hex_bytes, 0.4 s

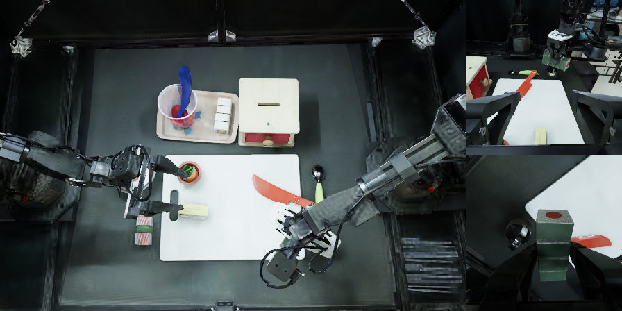R 146 920 112, -1 100 -1, -83 0 55, 38. L -111 847 192, 96 26 -13, -10 -12 -99, 64. Camera 1049, 0 95 30, 100 0 0

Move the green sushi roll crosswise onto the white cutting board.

811A618627E8808622947800800800800800800000
